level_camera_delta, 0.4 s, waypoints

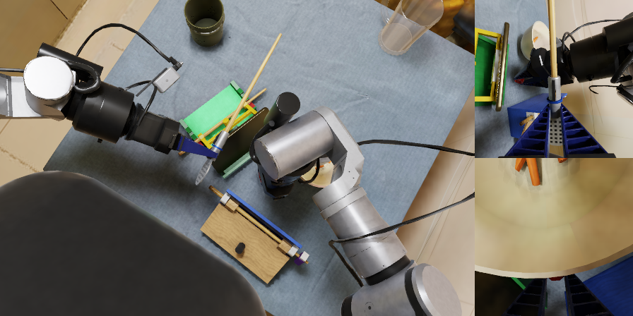R 54 881 110, -7 100 -4, 24 -2 -97, 24. L -46 729 134, 89 38 -23, 30 -90 -32, 16. Camera 904, 0 99 17, 100 0 0

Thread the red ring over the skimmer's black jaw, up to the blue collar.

R500471504501500500476 L471495500500510501484
